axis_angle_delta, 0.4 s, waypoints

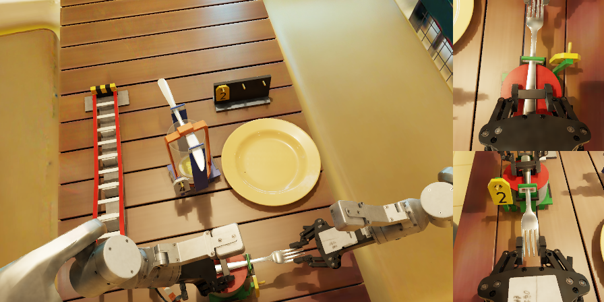R 283 -93 81, -1 87 -50, 100 0 -1, 21. L 279 54 88, 7 -64 -77, -100 -10 -1, 34. Camera 113 78 809, 49 -9 -87, -18 -98 0

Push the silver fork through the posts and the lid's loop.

right position: -0.1 0.4 0.0; gripper: 0.0
left position: -0.1 0.0 0.0; rotation: -0.30 0.16 -0.94 0.2; gripper: 0.0
